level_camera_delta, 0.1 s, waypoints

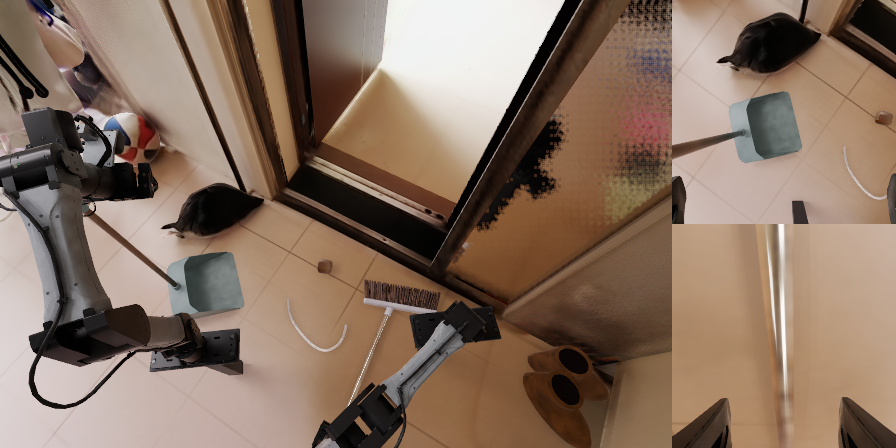R -20 1240 -43, 11 97 22, -89 0 46, 54. L -434 608 415, -5 87 48, 99 0 11, 98. Camera 1314, -2 88 47, 100 2 0

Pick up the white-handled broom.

R500516496499498500501
